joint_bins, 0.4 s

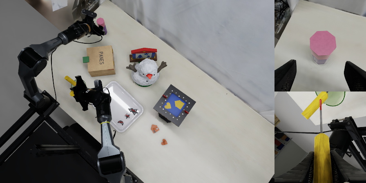R joints 54 106 -86 52 54 57, 159 150 244, -25 72 -64, -54 -66 -52, 22. L joints 2 113 -79 20 25 -30, 505 371 140, 59 21 -78, 31 -95 -2, 70. Camera 170 -243 1273, 18 16 -97, 67 -74 0

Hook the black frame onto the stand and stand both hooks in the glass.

128 128 128 128 128 128 0 129 128 129 126 126 131 179
